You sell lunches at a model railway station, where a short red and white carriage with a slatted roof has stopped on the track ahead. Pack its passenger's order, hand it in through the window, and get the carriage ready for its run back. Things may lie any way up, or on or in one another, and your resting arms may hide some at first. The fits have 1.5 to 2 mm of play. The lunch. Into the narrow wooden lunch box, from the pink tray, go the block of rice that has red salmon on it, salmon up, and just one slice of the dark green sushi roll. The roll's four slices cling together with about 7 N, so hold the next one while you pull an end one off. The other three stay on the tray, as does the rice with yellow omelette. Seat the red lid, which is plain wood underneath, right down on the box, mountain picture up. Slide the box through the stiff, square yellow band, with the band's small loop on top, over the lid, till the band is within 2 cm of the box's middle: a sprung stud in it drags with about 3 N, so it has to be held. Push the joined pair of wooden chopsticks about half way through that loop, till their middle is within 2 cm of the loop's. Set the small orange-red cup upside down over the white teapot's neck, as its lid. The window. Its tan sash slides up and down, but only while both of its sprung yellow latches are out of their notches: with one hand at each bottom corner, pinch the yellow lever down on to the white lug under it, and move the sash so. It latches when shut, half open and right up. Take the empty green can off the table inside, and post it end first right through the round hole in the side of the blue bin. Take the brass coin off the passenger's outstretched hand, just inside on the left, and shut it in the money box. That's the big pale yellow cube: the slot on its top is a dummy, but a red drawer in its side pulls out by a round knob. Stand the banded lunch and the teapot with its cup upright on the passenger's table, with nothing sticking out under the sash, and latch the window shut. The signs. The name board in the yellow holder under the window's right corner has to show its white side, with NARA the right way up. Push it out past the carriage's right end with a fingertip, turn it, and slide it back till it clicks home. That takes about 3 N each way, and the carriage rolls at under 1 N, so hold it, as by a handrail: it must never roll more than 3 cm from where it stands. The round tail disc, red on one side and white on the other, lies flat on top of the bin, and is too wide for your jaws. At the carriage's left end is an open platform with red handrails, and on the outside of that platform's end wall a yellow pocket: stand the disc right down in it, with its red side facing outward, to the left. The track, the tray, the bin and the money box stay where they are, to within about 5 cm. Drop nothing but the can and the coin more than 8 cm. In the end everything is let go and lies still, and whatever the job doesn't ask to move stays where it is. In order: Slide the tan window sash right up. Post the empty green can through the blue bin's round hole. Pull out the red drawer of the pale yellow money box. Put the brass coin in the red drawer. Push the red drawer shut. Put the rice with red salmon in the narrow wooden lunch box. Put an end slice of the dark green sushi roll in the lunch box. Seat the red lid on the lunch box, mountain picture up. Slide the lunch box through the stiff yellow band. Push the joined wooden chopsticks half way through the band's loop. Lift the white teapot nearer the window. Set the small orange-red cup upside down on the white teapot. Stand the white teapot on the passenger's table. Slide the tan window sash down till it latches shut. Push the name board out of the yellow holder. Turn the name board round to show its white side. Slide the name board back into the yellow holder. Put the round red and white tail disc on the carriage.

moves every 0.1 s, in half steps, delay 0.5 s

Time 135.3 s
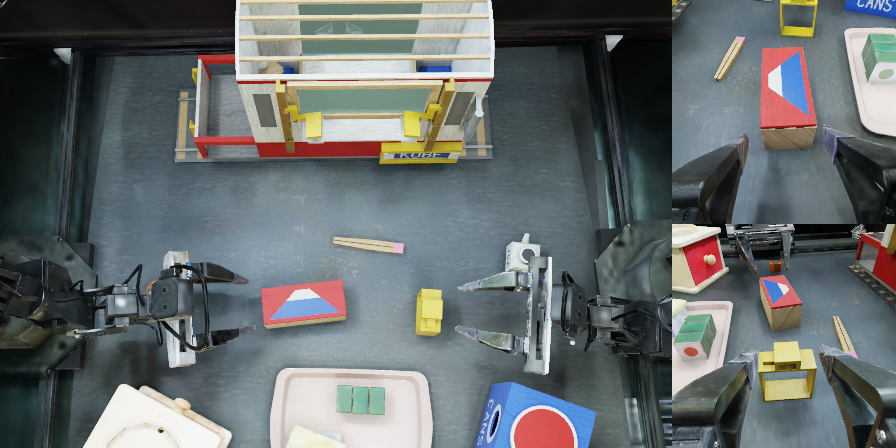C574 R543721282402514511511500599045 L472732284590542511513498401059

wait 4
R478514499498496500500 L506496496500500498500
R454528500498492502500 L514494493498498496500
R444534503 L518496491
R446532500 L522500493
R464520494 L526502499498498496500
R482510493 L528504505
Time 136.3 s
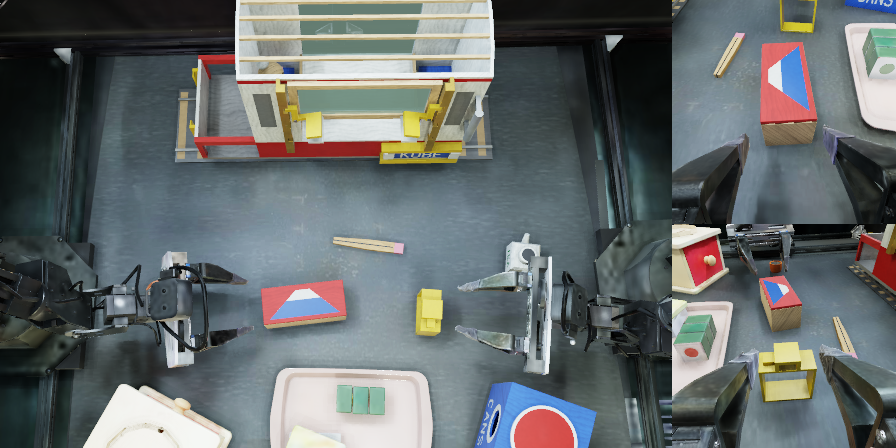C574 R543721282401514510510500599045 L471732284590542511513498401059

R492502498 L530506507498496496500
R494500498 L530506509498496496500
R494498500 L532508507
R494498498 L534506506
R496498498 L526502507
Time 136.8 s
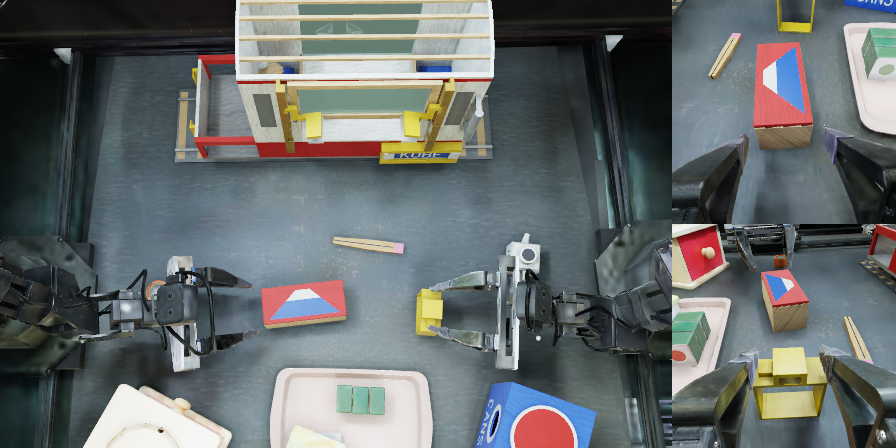C574 R535727283401514507507500600045 L474734283590542511512499401059

L524502507
L524502507
L524502505
L524500507
R502504500 L514500505
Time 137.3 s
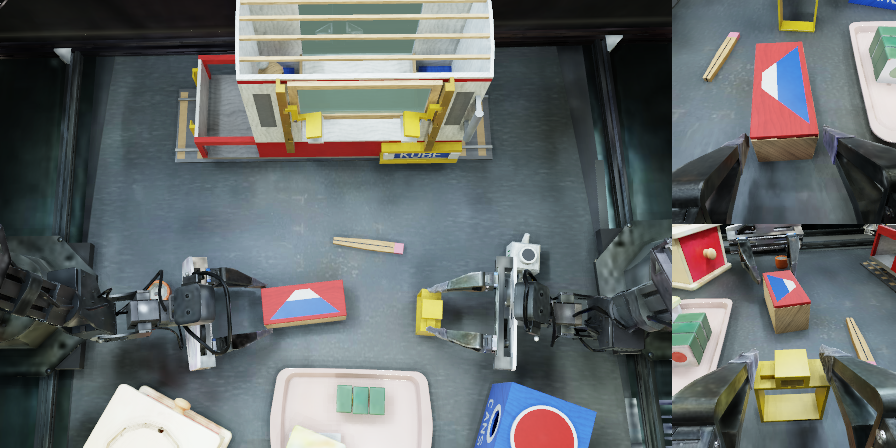C574 R534727283401513507507501600045 L478737284590542511513499401059

R506504504502500498500 L504498502500500498500
R508504504 L500498502
R508502502
R506502500 L502498504
R506502502 L502498504
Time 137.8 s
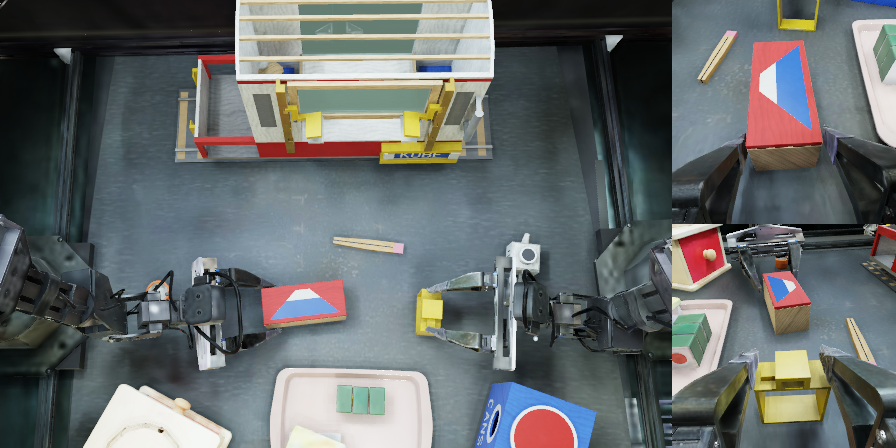C574 R534727283401513507507501600045 L481739284590542511513499401059

R506504500 L502496502
R506502502 L502498504
R506504502 L502496504
R506502500
R504502500
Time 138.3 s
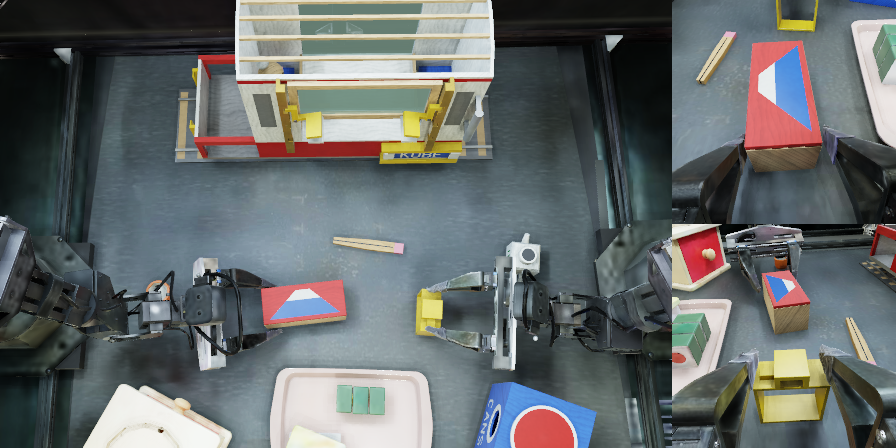C574 R534727283401513507507501600045 L481739284590541511512499401059

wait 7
R500502500500500498460 L498502498500500502460
R500500500498500500460 L498502500500500502460
R500500500500500500469 L500500500500500502460
R500500500500500500475 L500502500500500500460
R500500500500500500475 L500500498500500500460
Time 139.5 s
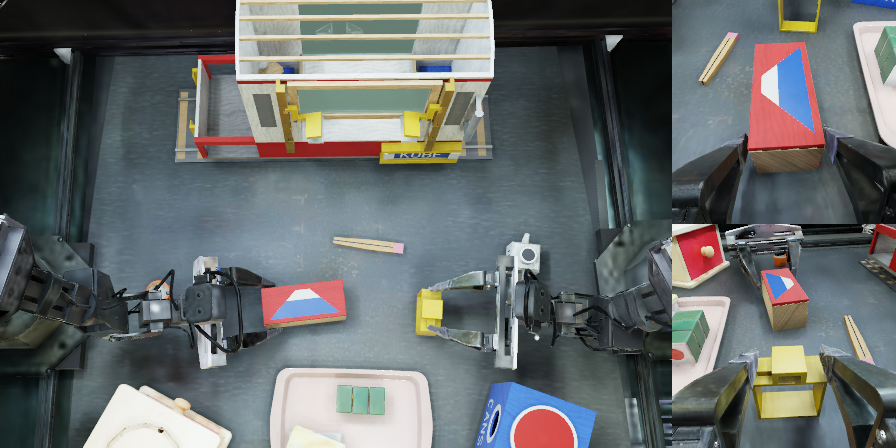C574 R535728283401514507507500600045 L481739284591541511513499401059

R500500500500500500475
R496476502 L498476500500502502490
R490452502 L496450504500506504490
R472456507498494502490 L490450510500514510490
R453470512498488502490 L483464515499518516490
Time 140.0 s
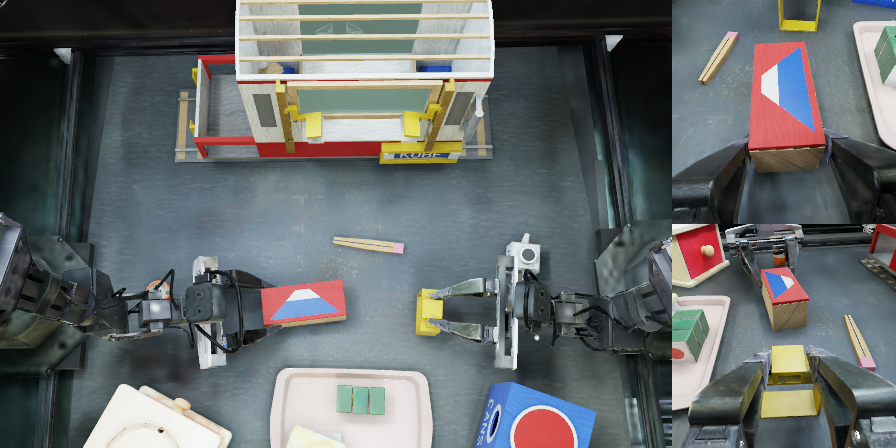C574 R535728283401514507507500600026 L481739284590541511513498401052

R433486521500486502490 L487486517501518518490
R419490518500484504490 L495496512501514514490
R427492513500484504490 L504498504502512508490
R440502507500486504490 L520498503502508502490
R446504504500488504490 L532494503
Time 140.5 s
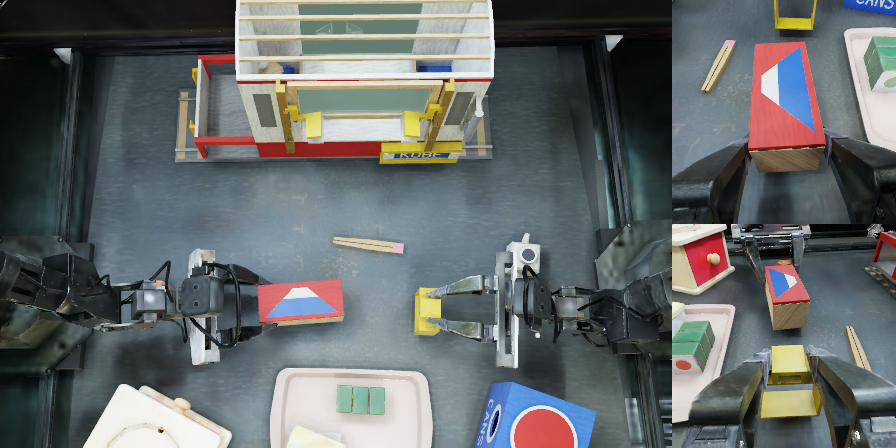C574 R533723283401515504504500600026 L479733285589546506508497400052

R452506506498490504490 L532500505
R460504506498492504490 L530500503
R470504507 L524496501
R478504505 L518494501
R482506503 L516494503
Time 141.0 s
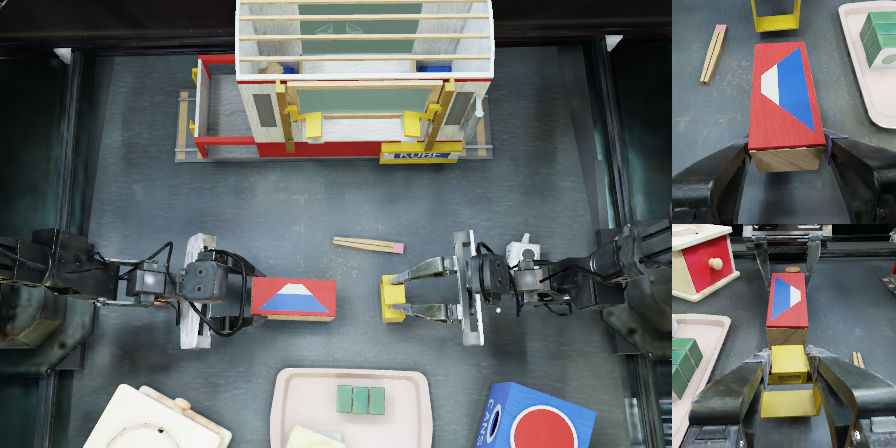C574 R520723287401515494494500600026 L477733287584554499499498400052

R482502503 L516490501
R484504505 L514492503
R484504505 L514492503
R488504503 L510494502
R490506504 L506496500
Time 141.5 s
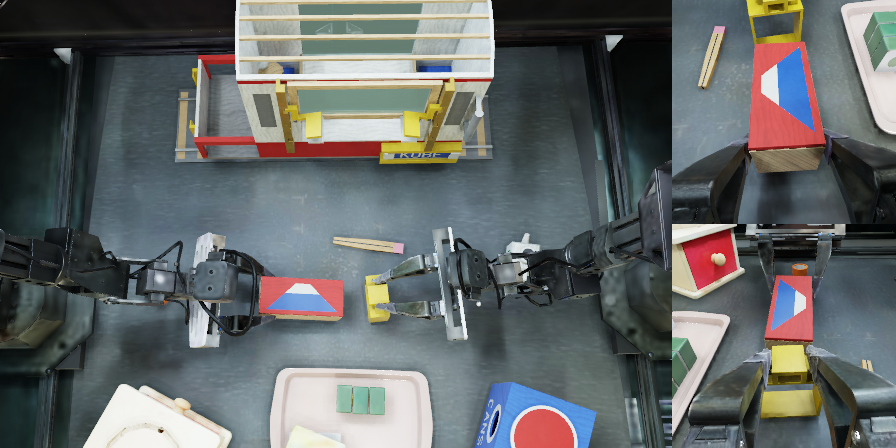C574 R516727288402516489489501599026 L480734287584555498499498400052

R492502506 L504498500
R492504506
R490502504
R492502506
R494504504
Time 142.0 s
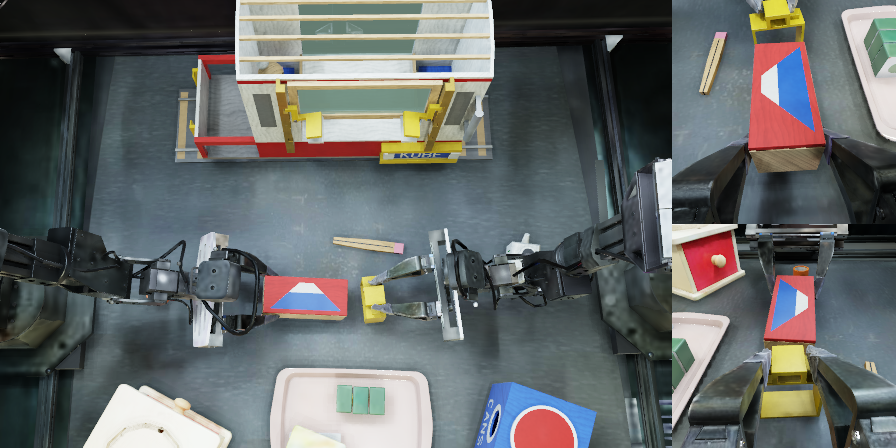C574 R515728288401513489489501599026 L481734287584554498499498400052

R494504504
R496502504
R498502504
R500502504
hold
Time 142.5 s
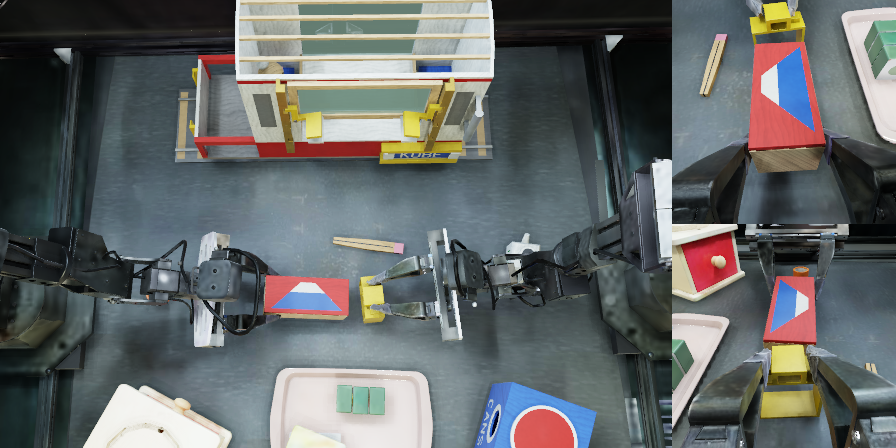C574 R514728288401513489489501599026 L481733287585553498499498400052

R500502504
R502504502
R500502504
R500504506
R500502502
R502504502
R502504502
hold
R502502502
R500506502
R500512504
R502512500
R502510502
R502510502
R502510502
R504510502
R504512502
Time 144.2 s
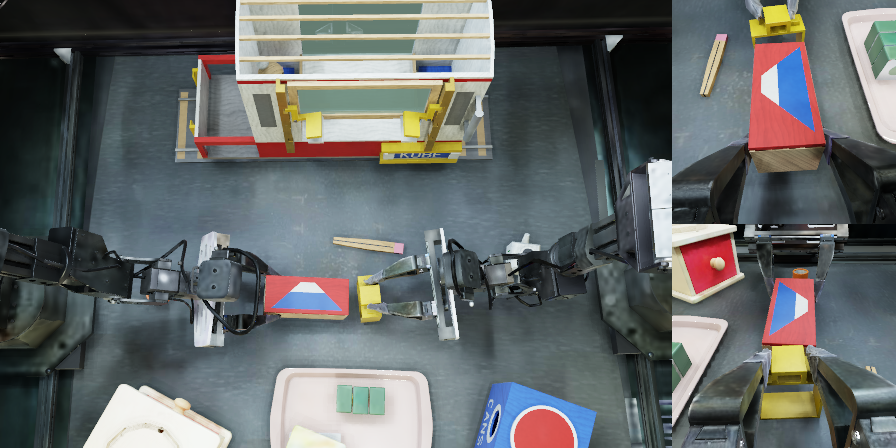C574 R513728288401512489489501599026 L481733288585553498499498400052

R504512504
R504510504
R504510502
R504512502
R504512502
R504510502
R504510502
R504510502 L506510498502504498490
R504510502 L512518497504506496490
R504510502 L518514497502504496490
R504510502 L520506499
R504510502 L518502499
R504512502 L514500501
R504512502 L508500500
R502510502 L504502502
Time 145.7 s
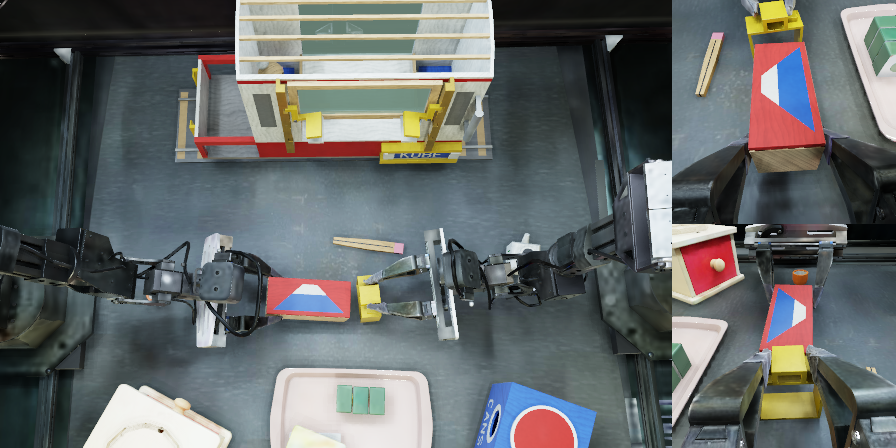C574 R513728288401511489489501599026 L482736287585553497498499400052

R504510502 L504494502
R504510502 L504486504500500498490
R502510502 L504484506
R504510502 L502482510
R504510502 L501482512
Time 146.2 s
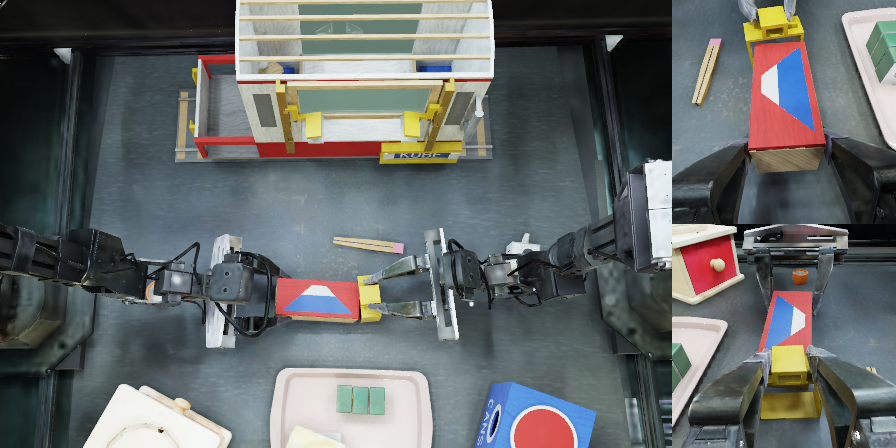C574 R513728288401511489489501599026 L485736287585552497497499400052

R504510502 L504482510
R504512500 L504488506
R504512502 L504490504
R504510502 L504494502
R504510502 L506498502500498498490
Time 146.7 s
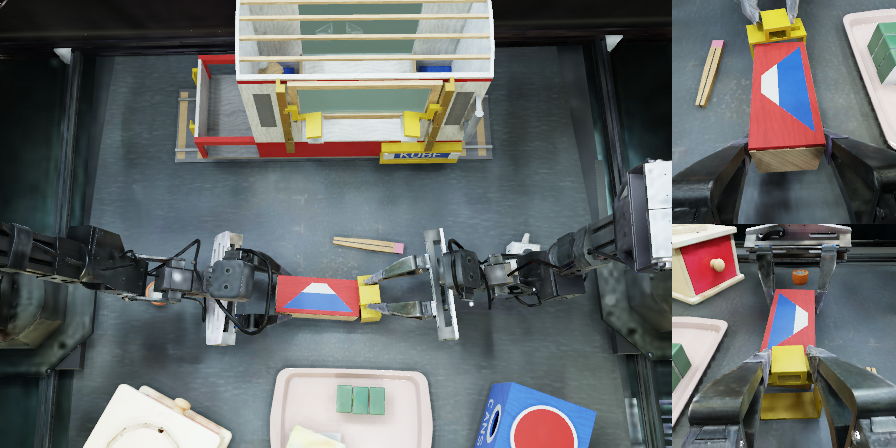C574 R513728288401511489489501599026 L485735288585552497497499400052

R504510502 L508500502
R504510502 L510496500
R504510502 L508498500
R504510502 L510496500
R504510502 L506498498
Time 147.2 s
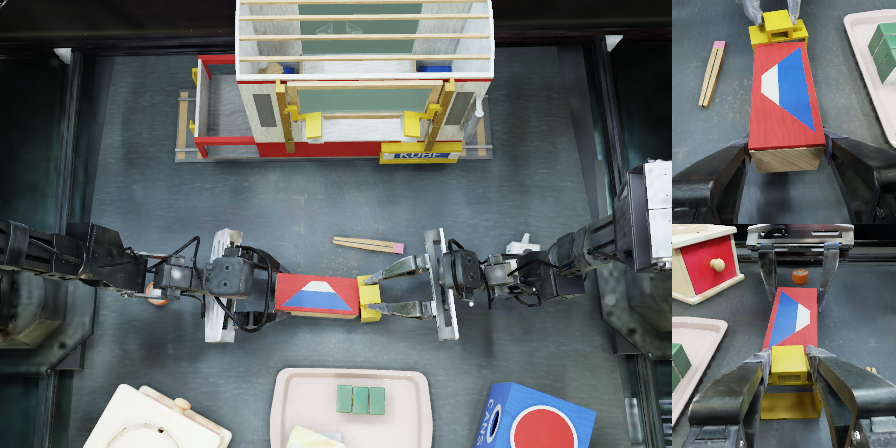C574 R513728288401511489489501599026 L485735289585552496496499400052

R504510502 L502500496
R504512502 L498506494500498498490
R504510502 L496512492500496496490
R504508502 L498512490502494494490
R504510504 L496512490502492492490
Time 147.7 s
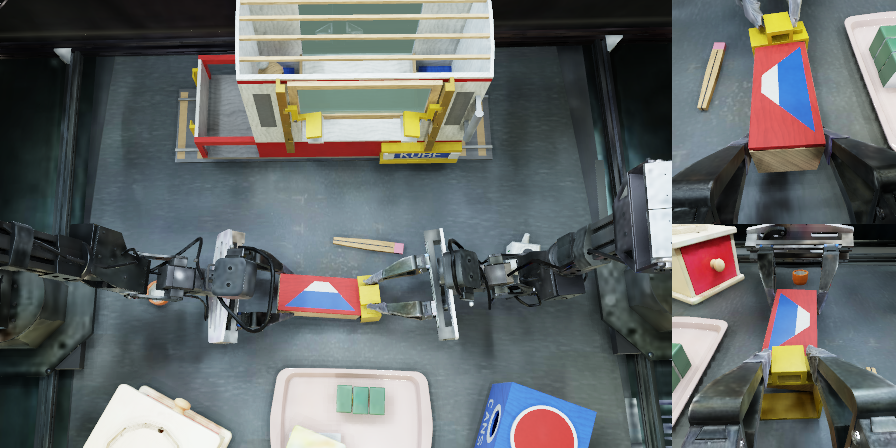C574 R513728288401511489489501599026 L486735288585552497497499400052

R504510500 L496512490500490492490
R504512502 L496512490500490492490
R504512502 L500510490500492492490
R504510502 L502506492502494492490
R504510502 L502504494502496494490
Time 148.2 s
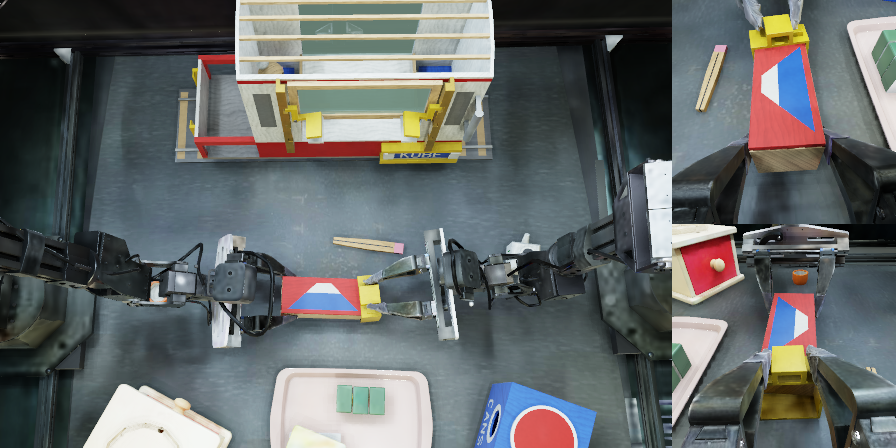C574 R513728288401511489489501599026 L487736288587549500500499400052

R504510502 L504506490502494494490
R504510502 L506506490502492492490
R504512502 L504504494500494494490
R504510502 L502502502
R504510502
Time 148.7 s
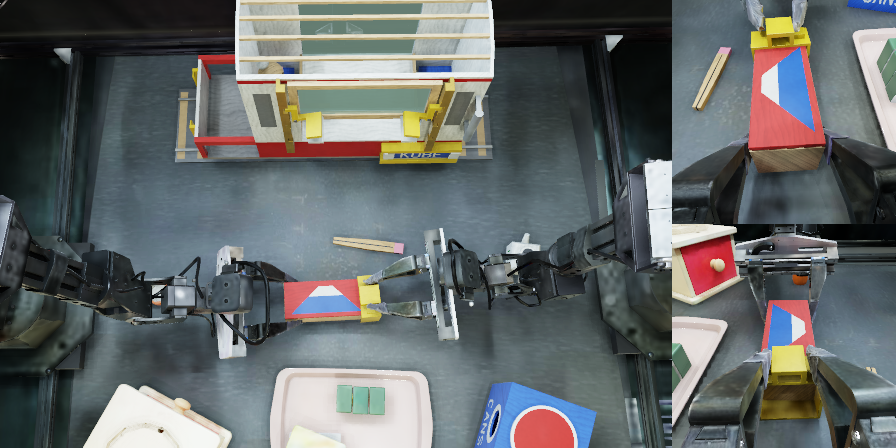C574 R513728288401511489489501599026 L489738286590543506507499400052

R504512502
R504510502
R504512502
R504510502
R504510502
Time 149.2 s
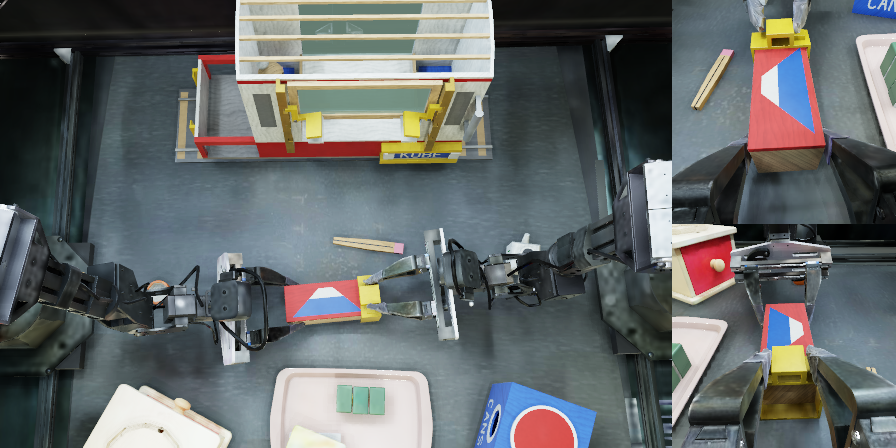C574 R513728288401511489489501599026 L489739285591539510511500401052

R504510502
R504512500
R504510502
R504510502
R504510502
R504512502
R504512502
R504512502
R504512502 L506500504
R504510502 L514498509
R504510502 L522500507
R504512502 L526500507
R504510502 L532500507
R504512502 L536500510
R504510504 L536498510
R504512502 L532500507
R504512502 L524500507
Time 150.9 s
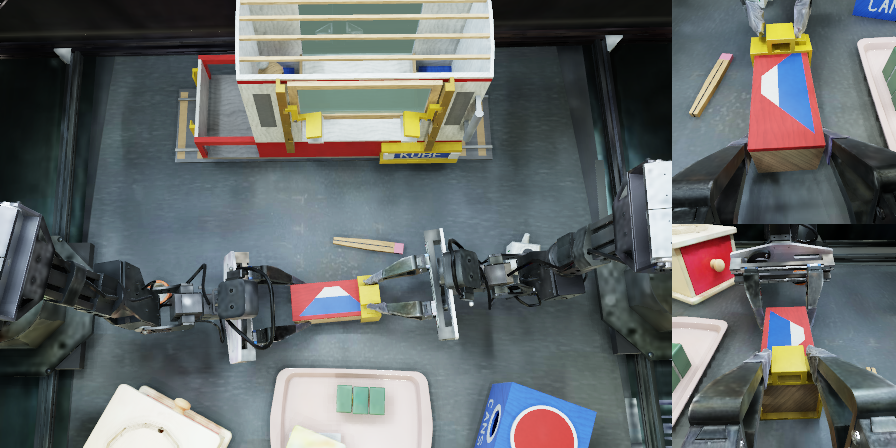C574 R513728288401511489489501599026 L492739286592539509510499401052

R504510502 L520500509
R504510502 L518500507
R504510500 L518500507
R504510502 L518500507
R504510500 L514502507
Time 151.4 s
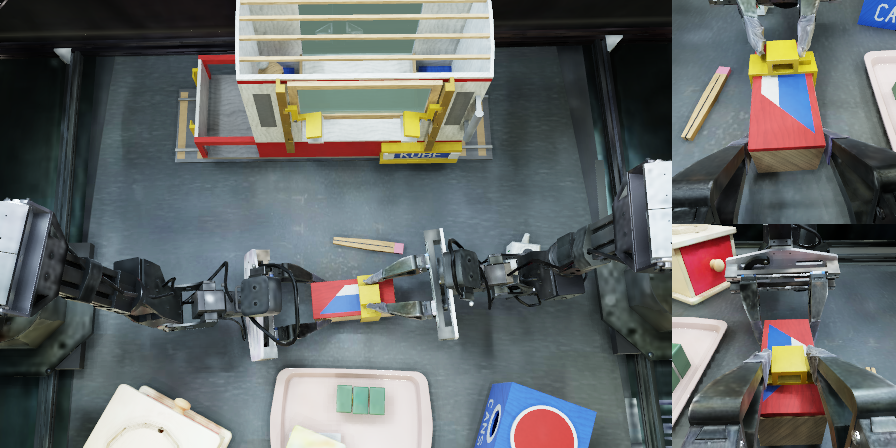C574 R513728288401511489489501599026 L499739286592539509510499401052

R504510502 L508500502
R504510502 L502500498
R504510500
R504510502
R504512500
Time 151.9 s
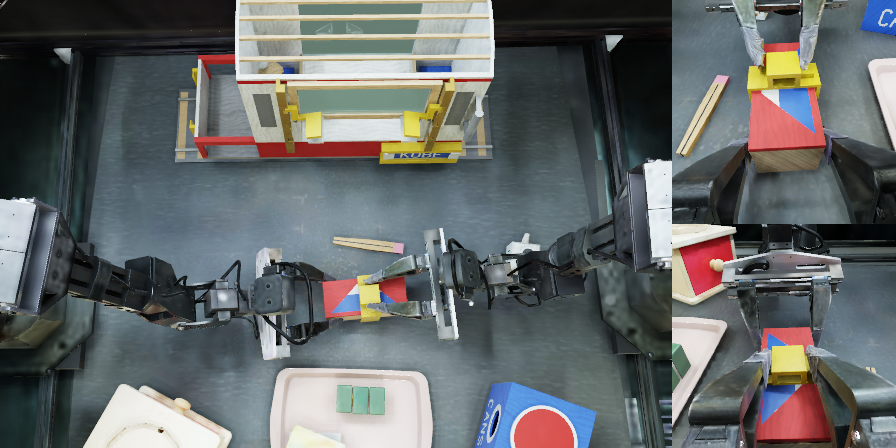C574 R513728288401511489489501599026 L503739287592539509510499401052

R504510500
R504512502
R504510502
R504510500
R504512502
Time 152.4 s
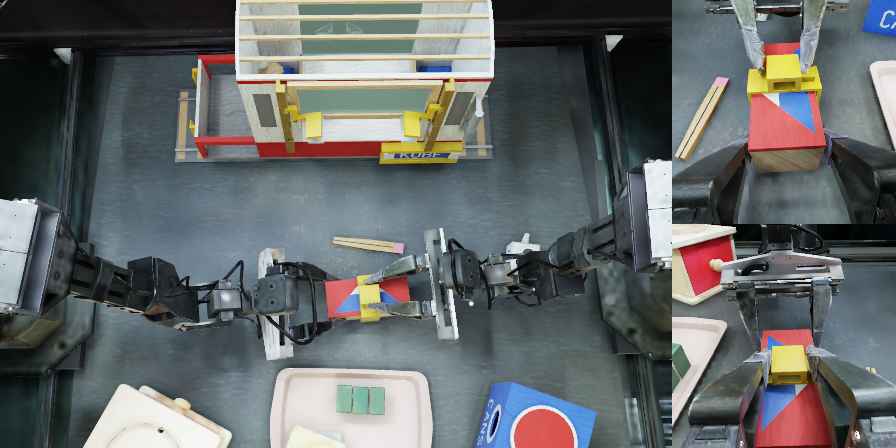C574 R513728288401511489489501599026 L504739287592539509511499401052

R504510500
R504510500
R504512502
R504510502
R504512502
R504510502
R504510500
R504512500
R504510502
R504510500502498496517
R504510500502498496517
R504510500500500496514
R504510492
R504510490
R504510490
R507512488502496496500
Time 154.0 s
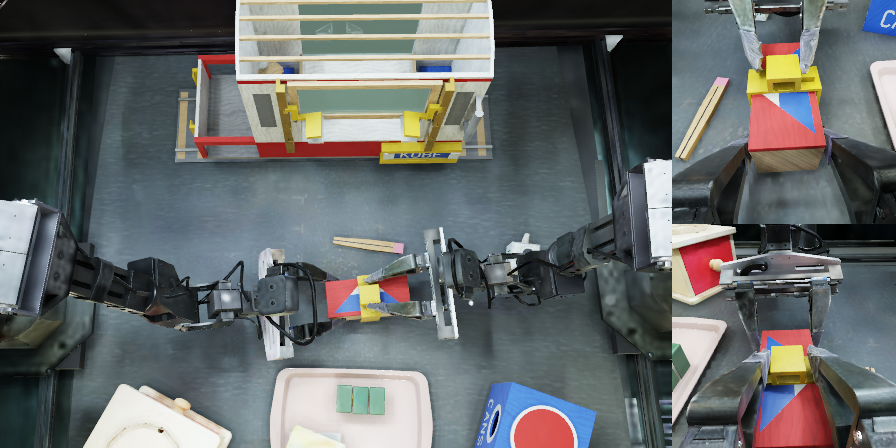C574 R513728289401511490490501599033 L504738287591539510511499401052

R532498493502496494500
R560486497502498492500
R572478501502498494500
R559464515500504490500
R549456526501508486500
R536466536501514478500
